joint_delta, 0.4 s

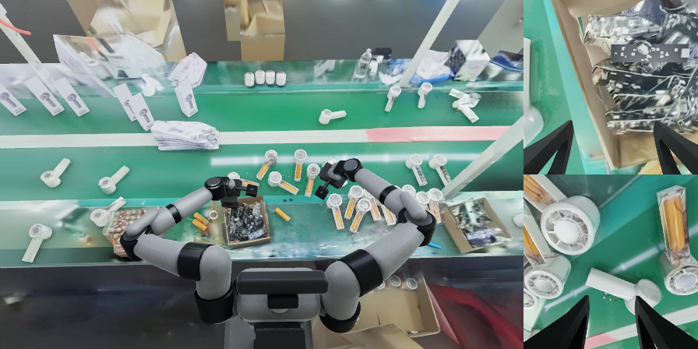R joints -72 54 -79 -88 -32 -17 -58, 483 -261 139, 20 -16 -97, 60 80 -1, 38. L joints -47 57 -58 -118 -7 38 -67, 411 144 109, -2 -18 -98, -99 11 0, 68. Camera -100 47 1196, 51 -1 -86, -1 -100 1

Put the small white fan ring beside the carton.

R500500500500500500500502 L562657564452576526560501
